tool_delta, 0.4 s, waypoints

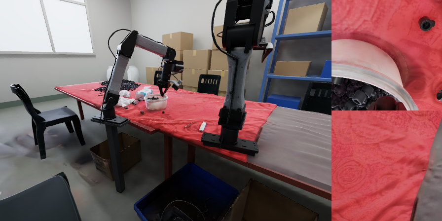R 399 9 727, 22 88 43, 91 -3 -41, 98. L -21 213 910, -18 98 6, -31 0 -95, 13. Camera 331, 0 34 94, 100 1 0

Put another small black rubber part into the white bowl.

R500500500500500500501 L446456502499504495487
